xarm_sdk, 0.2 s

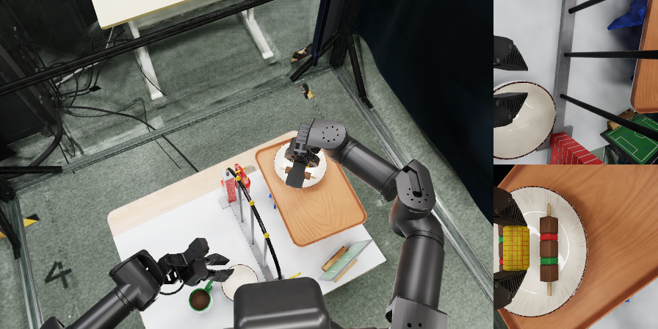R 594 -186 152, 23 -14 -96, 44 90 -3, 56. L 286 100 80, 12 -64 -76, -93 -34 13, 29. Camera 17 39 1359, 44 -3 -90, -11 -99 -2
right.set_servo_cartesian([594.4, -186.0, 152.4, -178.2, 15.4, 154.5])
right.set_gripper_position(439)
left.set_servo_cartesian([286.0, 99.8, 79.8, 170.0, -39.4, -63.5])
left.set_gripper_position(229)

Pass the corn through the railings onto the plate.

right.set_servo_cartesian([594.5, -185.4, 138.4, -177.1, 15.4, 153.8])
right.set_gripper_position(159)
left.set_servo_cartesian([288.5, 87.9, 65.2, 169.8, -39.4, -63.5])
left.set_gripper_position(223)
